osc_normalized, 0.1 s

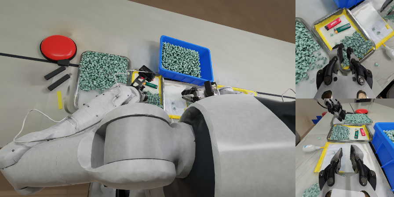R 373 -111 65, 0 99 -15, 100 0 0, 23. L 350 113 77, 54 -50 -68, -62 -78 8, 8. Camera -63 317 802, 45 -27 -85, -2 -96 29

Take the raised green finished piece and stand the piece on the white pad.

[0.003, -0.003, 0.005, 0.000, 0.000, 0.000, 0.61, 0.014, -0.109, 0.002, -0.029, -0.026, -0.149, 0.92]
